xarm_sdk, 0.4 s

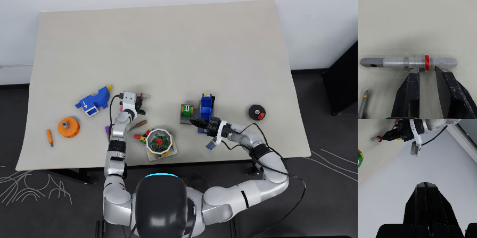R 296 -86 176, 36 91 -18, -60 38 71, 0. L 453 134 26, 82 -26 -51, -26 -96 7, 16. Camera -10 -36 1051, 34 0 -94, -1 -100 -1
right.set_servo_cartesian([295.6, -86.1, 175.9, 104.5, 43.1, 168.3])
right.set_gripper_position(0)
left.set_servo_cartesian([453.2, 133.9, 26.3, 171.8, -59.3, -7.9])
left.set_gripper_position(165)

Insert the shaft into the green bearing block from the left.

right.set_servo_cartesian([295.8, -86.3, 176.0, 104.5, 43.2, 168.3])
left.set_servo_cartesian([459.7, 131.7, 19.4, 171.9, -59.0, -8.2])
left.set_gripper_position(160)
